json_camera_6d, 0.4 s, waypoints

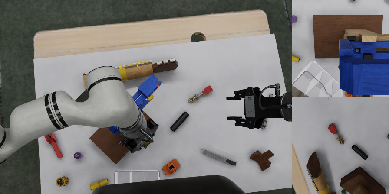R 202 26 745, -53 5 85, 2 100 -5, 38. L 1 111 806, 19 37 91, 69 -71 14, 14. Camera 1018, 0 -19 -98
{"right": {"position": [0.202, 0.026, 0.745], "rotation": [0.847, 0.006, 0.532, 0.022, 0.999, -0.045], "gripper": 0.038}, "left": {"position": [0.001, 0.111, 0.806], "rotation": [-0.697, -0.605, 0.385, 0.693, -0.706, 0.144], "gripper": 0.014}}

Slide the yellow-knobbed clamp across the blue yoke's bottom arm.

{"right": {"position": [0.202, 0.026, 0.746], "rotation": [0.847, 0.004, 0.532, 0.023, 0.999, -0.044], "gripper": 0.038}, "left": {"position": [-0.009, 0.101, 0.807], "rotation": [-0.699, -0.603, 0.384, 0.690, -0.709, 0.143], "gripper": 0.000}}
